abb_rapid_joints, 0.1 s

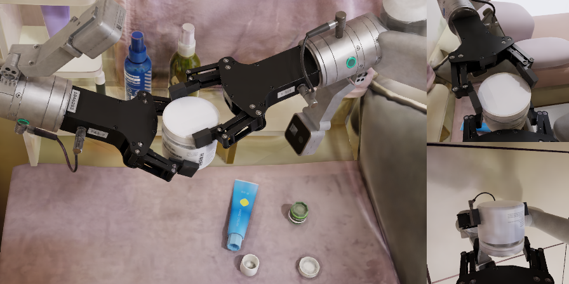R joints 86 20 -101 -68 -99 7 -60, 403 160 349, -34 92 -21, -94 -35 0, 61. L joints -64 63 73 -81 -61 -5 -77, 401 169 301, -6 -94 -34, -100 7 -1, 62. Camera -5 206 809, 62 -10 -78, -5 -99 9
T_ROB_R: MoveAbsJ [86.3,19.9,-100.8,-67.6,-98.6,6.5,-59.6], vmax, fine, tool0;
T_ROB_R: g_MoveTo 60.8;
T_ROB_L: MoveAbsJ [-63.8,63.4,73.1,-81.3,-60.9,-5.1,-76.8], vmax, fine, tool0;
T_ROB_L: g_MoveTo 61.7;

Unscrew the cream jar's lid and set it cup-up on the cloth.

T_ROB_R: MoveAbsJ [87.0,20.0,-100.6,-68.1,-98.6,6.0,-59.4], vmax, fine, tool0;
T_ROB_R: g_MoveTo 19.4;
T_ROB_L: MoveAbsJ [-63.9,63.4,72.9,-81.3,-61.3,-4.8,-76.8], vmax, fine, tool0;
T_ROB_L: g_MoveTo 20.6;
